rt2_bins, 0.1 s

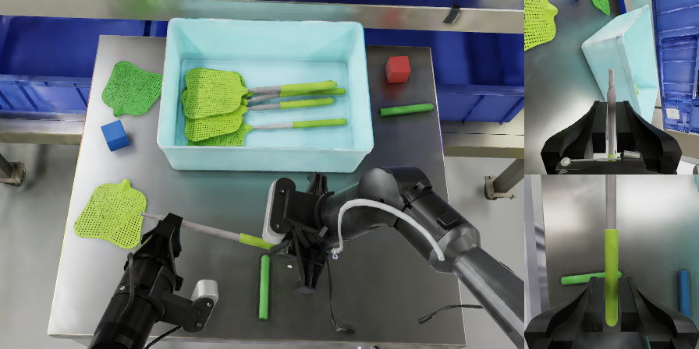R 247 -33 95, 0 50 -87, 99 -12 -8, 12. L 259 112 128, 88 -19 -44, 38 -28 88, 8. Camera 16 9 842, 41 -2 -91, 2 -100 3

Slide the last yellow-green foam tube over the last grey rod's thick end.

0 129 132 131 131 128 127 237 127 124 128 127 129 125 255
